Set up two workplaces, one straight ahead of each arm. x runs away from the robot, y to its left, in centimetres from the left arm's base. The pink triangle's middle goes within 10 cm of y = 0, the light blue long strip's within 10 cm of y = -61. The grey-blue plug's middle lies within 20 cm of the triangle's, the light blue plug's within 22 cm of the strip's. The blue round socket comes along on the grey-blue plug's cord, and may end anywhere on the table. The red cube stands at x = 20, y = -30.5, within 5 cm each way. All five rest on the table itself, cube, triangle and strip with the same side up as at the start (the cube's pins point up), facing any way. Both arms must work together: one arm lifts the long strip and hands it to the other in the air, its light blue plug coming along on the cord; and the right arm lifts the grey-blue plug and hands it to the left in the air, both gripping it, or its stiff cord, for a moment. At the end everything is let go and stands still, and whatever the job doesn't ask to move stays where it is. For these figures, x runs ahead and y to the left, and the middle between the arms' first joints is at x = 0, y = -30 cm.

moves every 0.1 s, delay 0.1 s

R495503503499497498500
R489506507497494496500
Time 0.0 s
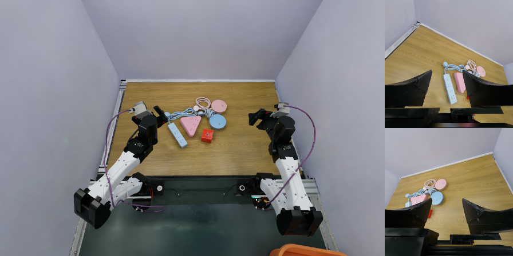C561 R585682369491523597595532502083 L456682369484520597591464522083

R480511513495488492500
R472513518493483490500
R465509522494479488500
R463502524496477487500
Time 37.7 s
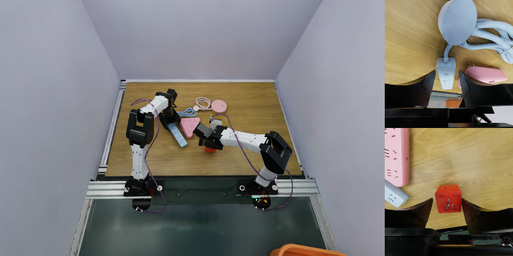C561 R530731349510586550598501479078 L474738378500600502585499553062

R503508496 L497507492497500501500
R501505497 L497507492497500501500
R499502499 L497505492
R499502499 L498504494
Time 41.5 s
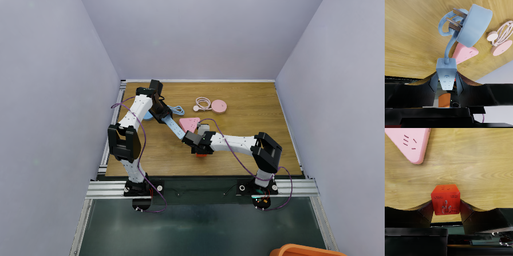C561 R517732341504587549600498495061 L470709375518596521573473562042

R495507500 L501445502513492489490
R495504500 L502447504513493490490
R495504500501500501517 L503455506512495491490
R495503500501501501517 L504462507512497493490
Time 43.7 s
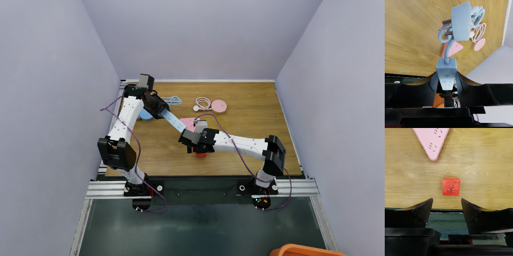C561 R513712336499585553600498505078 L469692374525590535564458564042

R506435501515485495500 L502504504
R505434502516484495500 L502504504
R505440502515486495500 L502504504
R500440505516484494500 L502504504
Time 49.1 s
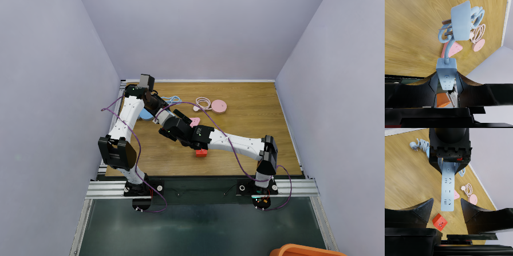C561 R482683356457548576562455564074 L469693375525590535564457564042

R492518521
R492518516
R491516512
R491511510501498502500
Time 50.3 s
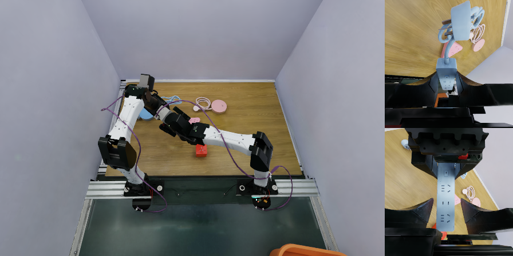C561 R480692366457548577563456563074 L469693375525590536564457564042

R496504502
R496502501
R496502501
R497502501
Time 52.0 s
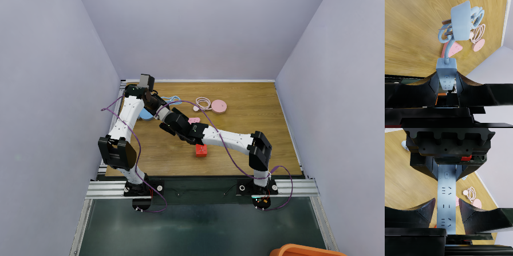C561 R479693367456547576564456564053 L469693375525590535564457564042

R501500500500500500460
R500500500500500500460
R500500500500500500460
hold
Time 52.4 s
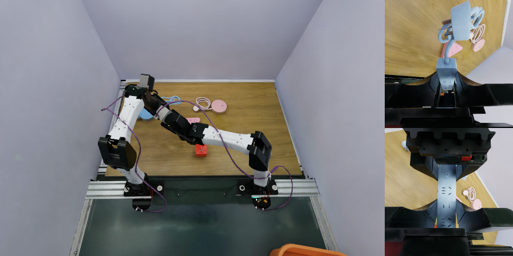C561 R479693367456547576564456564042 L469693375525590536564457564042

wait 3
L500500500500500500538
L500500500500500500538
L500500500500500500536
R501494501 L500503498499500500505
R500486502503501503490 L499505498
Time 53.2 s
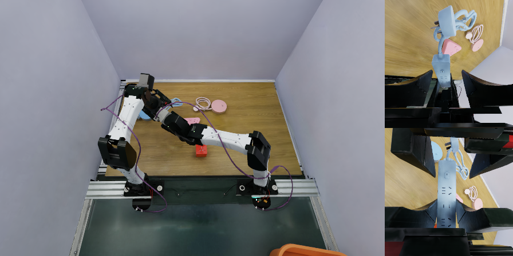C561 R480698366457551575561455565042 L469692376525590537564456564079

R499482503503501504490 L499505498
R499482503503501504490 L500505498
R499482502503501504490 L497494494499499501500
R499482503503501505490 L493484490500499502500
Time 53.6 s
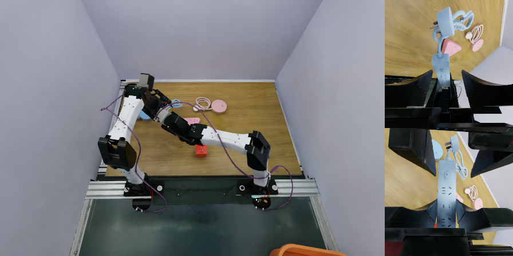C561 R480698366457551575561455566042 L469692376525590537564456563079

R499482503503501504490 L485472488502499506500
R499483503503501504490 L477465484503499510500
R499482503503501504490 L477474484502499510500
R499482503503501505490 L470485487502501516500
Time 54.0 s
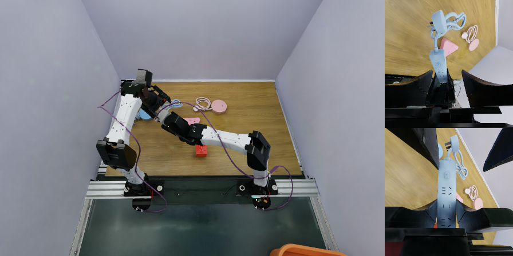C561 R480698366457551575561455566042 L468683376524588542564454561079

R499482503503501505490 L464496491502503522500
R509479498503502504490 L469504497503507524500
R519476494504503504490 L475507502505510525500
R532471489504504505490 L491514504504514520500
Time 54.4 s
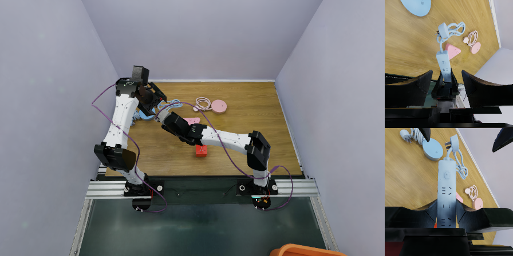C561 R481700366458552574560455566042 L462678375513588546572460556079

R541457486505505507490 L504518507504516516500
R543441486507506510490 L515521510504518512500
R543435487508507513490 L518526511503518510500
R545440488508509512490 L519527513502517509500
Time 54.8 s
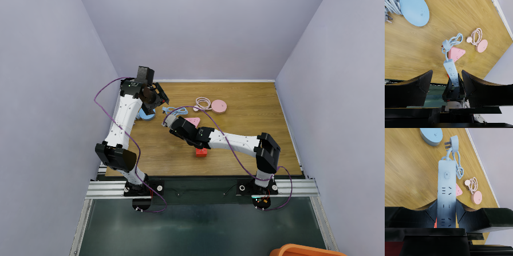C561 R492700361460556573558454567042 L464680376510586550584466542079

R548451487506509509490 L520528514502517509500
R537462491505508507490 L514526512501513507500
R538469491504508506490 L515528512500513507500
R541471492504508505490 L516528512501514507500
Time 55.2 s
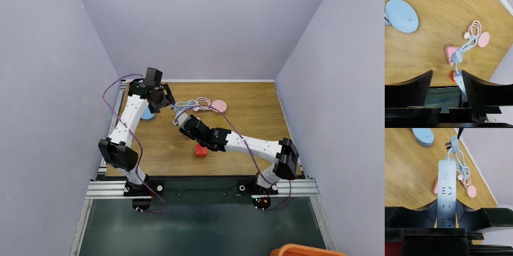C561 R503691357461552576563455563042 L470684379514585551591468527079

R549472491504508505490 L522529513501516507500
R542470495505508505490 L519527509500514506500
R543470498506509507490 L519528509500514506500
R545473503506509507490 L518528510501514506500
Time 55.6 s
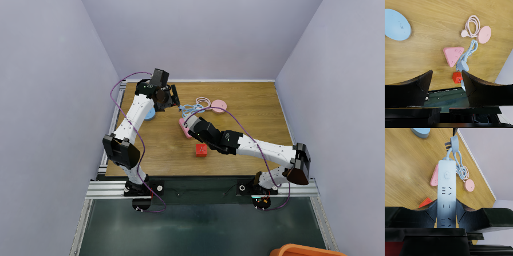C561 R514689353462553576564455563042 L476687382518584552595471514079

R553478503505510506490 L523530511501516506500
R543477503505508505490 L520529508500514506500
R541478504505507505490 L520529508500515505500
R540482504505506505490 L520528508500515505500
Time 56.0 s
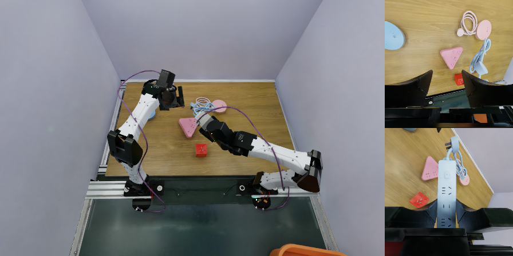C561 R527687354467551579569455557042 L482691385521583552597475501079

R547488505504506504490 L524529509501517506500
R538487504504505503490 L520528507500514505500
R536484504504503504490 L522527508501515505500
R535485504504502504490 L522523510502515505500
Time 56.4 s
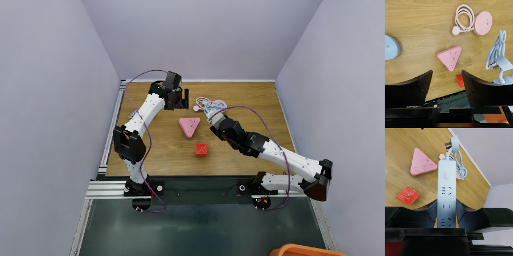C561 R540688355473551582573455552042 L488696387525583549597478487079

R541489504504502503490 L525524511503517505500
R534488503504502503490 L522522509502515504500
R532489503504501503490 L522519510503515503500
R531491506504500503490 L523516512504516503500
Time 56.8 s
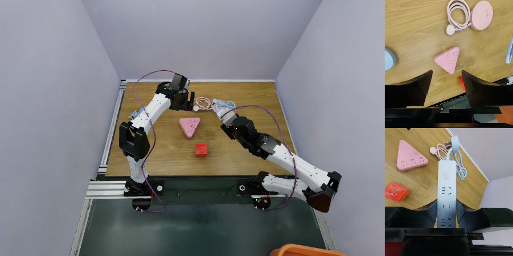C561 R553688357477551583576456548042 L494701389529584546595482474079

R536493508504500503490 L527516514504517503500
R529491507505500503490 L524516511503515503500
R525491509506498503490 L523518510503515503500
R523492513506497503490 L523519509503516504500
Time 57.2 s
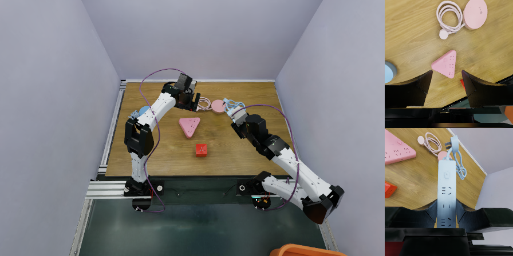C561 R566690359482552583578456545042 L501704392533583545591485461079

R528495518506497504490 L526519512504518504500
R521489517508498504490 L523517510503515503500
R515488521509496504490 L523519508503515503500
R511487526511495504490 L523519508503516503500
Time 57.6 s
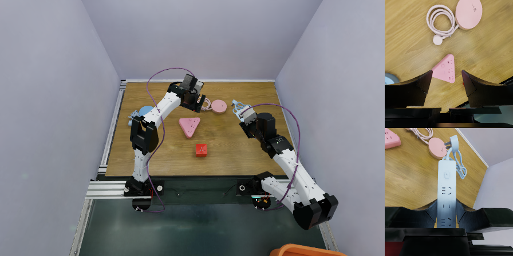C561 R578696361486557581580458543042 L507708394537583542585488449079

R517489533512495504490 L527519511504518503500
R514489531512497503490 L524517509503515503500
R513494531511496502490 L520520506502515503500
R511494533511496501490 L517521504502515504500
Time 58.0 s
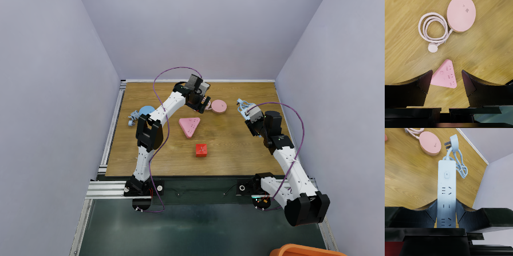C561 R586700366487557581582460541042 L513711397541582540577492437079

R515496538512496501490 L517521504502516504500
R512491533512497501490 L514519503502513503500
R507499528510497504490 L508523498501513503500
R502504524509496508490 L502526495501513503500
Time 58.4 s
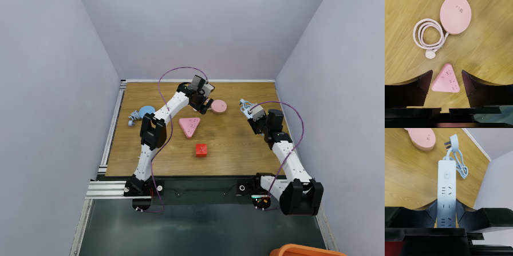C561 R592707371488559580583461540042 L517715399543582537570496428079

R500506524508496509490 L500528495501512503500
R495514517505497512490 L497529493500511503500
R489516511504497513490 L496522494500509502500
R485511509505497513490 L497516496501507501500
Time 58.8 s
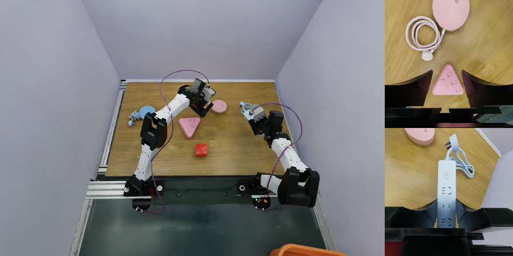C561 R594717373484561578585469542042 L517720398544583533563498422079

R482510504502498518490 L498510496501505500500
R481510500500499521490 L499506496501504500500
R482510495498499523490 L499503497
R482511490497498523490 L499501497
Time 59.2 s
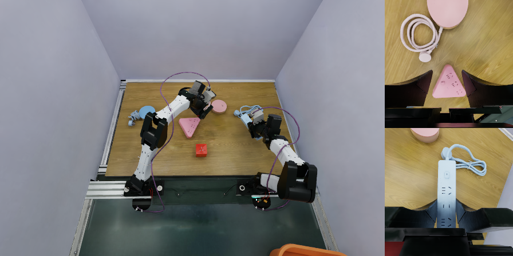C561 R592725372477562575589482542042 L517723397545584532559499419079

R487508485498498518490 L499501496
R491506481500497514490 L499502496
R495505477502496509490 L499502496
R498502475504496507490 L499502496
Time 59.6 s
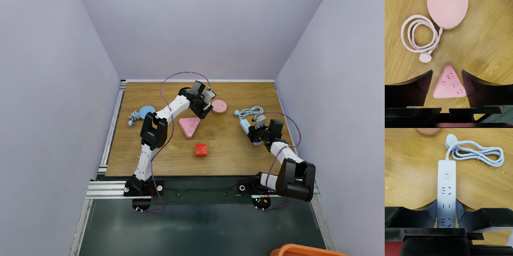C561 R591731366470563572592498540042 L517723398545583532559499419079

R499499479505495505490 L498502496
R498501483505494503490 L498502496
R496505488503494503490 L498501496
R494510490503494503490 L499499497
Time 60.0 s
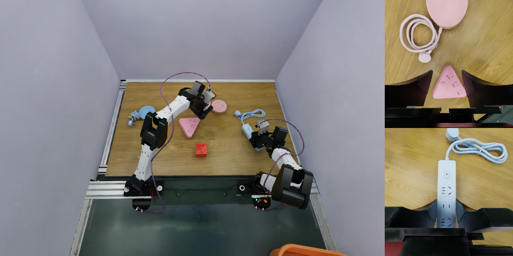C561 R594734359469560574592500539042 L517724397545584532558499419079

R493509494503495502490 L499499497
R494509497503495502490 L499498497
R493505499503496503490 L499497498
R493502500502496503490 L499497498
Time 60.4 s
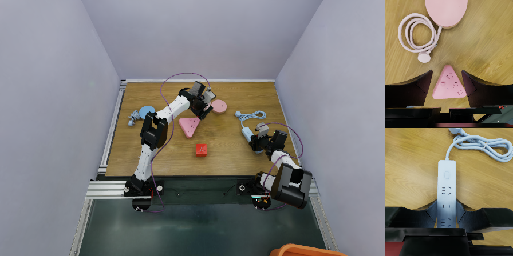C561 R594738357469560574592499540042 L517725397545584531558499419079

R493499499502496503528 L499497498
R492498499501496503528 L500496499
R492498499501497503527 L500496500
R492499498500497503500 L500496500
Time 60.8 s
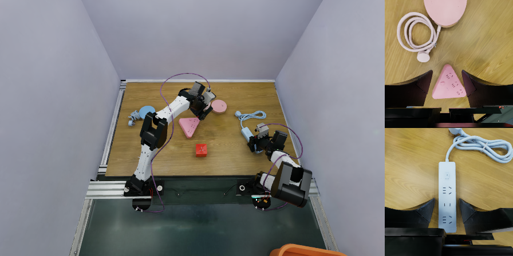C561 R594738357468559574591498541067 L517725397545584531558499418079

R492500497500497503500 L500496500
R492500497499497504500 L500497500
R492500497499497504500 L500497500
R493491494499497504500 L500496500
R495481491499497504500 L500496500
R496468488499497503500 L500497500
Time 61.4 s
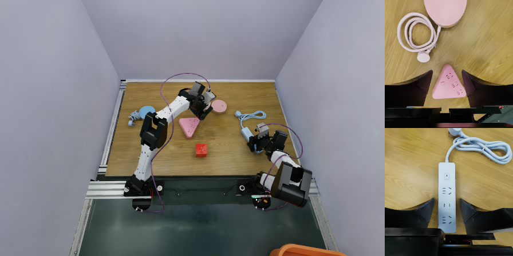C561 R595737357468558575591498540069 L517725397545584531558499418079

R497459488500496503500 L500497500
R495461488499496504500 L500497500
R491476486496496505500 L500497500
R488486484494496506500 L500497500
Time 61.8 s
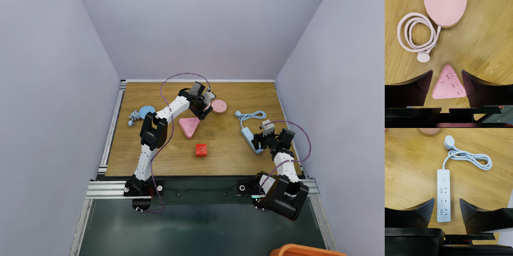C561 R597726357471555578592494539069 L517725397545584531558499418079

R488488485494495506500 L500497500
R491483488496496505500 L500497500
R492480491498496504500 L500498500
R491482492499496504500
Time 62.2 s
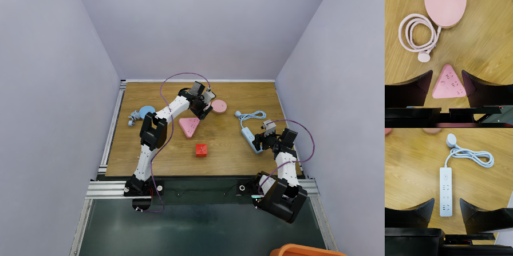C561 R597723354469558575592497540069 L517724397546583531558499418079

R490486492499496505500
R491487492498496505500
R491485493499496504500
R491483494499496504500
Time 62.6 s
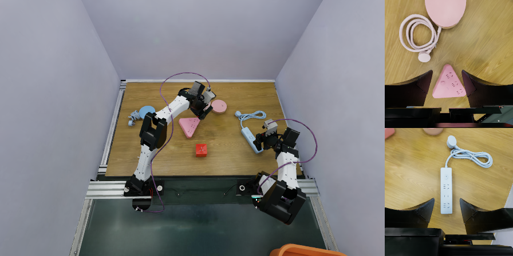C561 R597721353469559575592498540069 L517723397546583531558499418079

R491485494500496504500
R491488495500497504500
R491491495500497504500
R490491496500497504500
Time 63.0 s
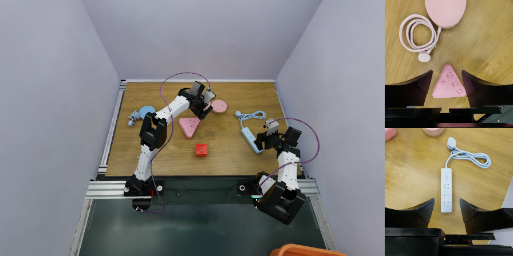C561 R598719352469559575591497540069 L517723397546583531558499418079

R490492496500497504500
R490492496500497504500
R491492497500497504500
R491492496500497504500
R491492496499497504500
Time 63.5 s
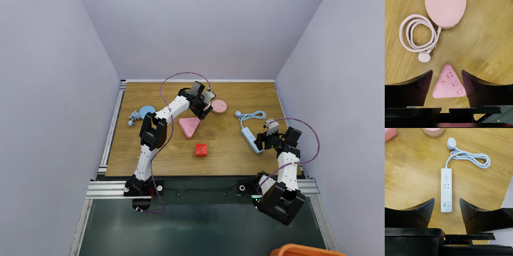C561 R598718352469559575591497540069 L517723397546583531558499418079

R491492497499497504500
R491492497500497504500
R491492497500497504500
R491492497500497504500
R491492497500497504500
R491492497500497504500
R491492497500497504500
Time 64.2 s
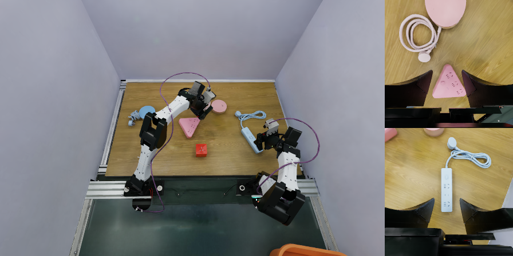C561 R597718352468559574591498541069 L517723397546583531558499418079

R492493498500497503500
R494494499500498502500
R496497499
R497500499
